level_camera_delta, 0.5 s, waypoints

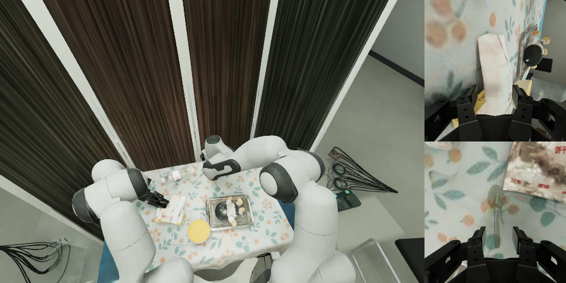R -19 1017 637, 0 100 0, 85 0 53, 38. L -303 1053 484, 86 46 -23, 47 -88 -2, 50. Camera 1092, -2 74 67, 100 3 0

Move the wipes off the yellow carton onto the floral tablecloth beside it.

R500500500500500500501 L527497489499500501501
